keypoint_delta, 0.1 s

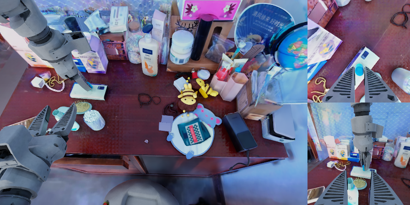R -288 422 207, -11 37 92, 99 0 12, 68. L -274 508 356, 8 100 5, 55 0 -84, 27. Base. Camera 567, -1 88 48, 100 1 0

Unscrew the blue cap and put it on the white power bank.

R542495525509496508519496497 L498506500497499505503499495 B500500500
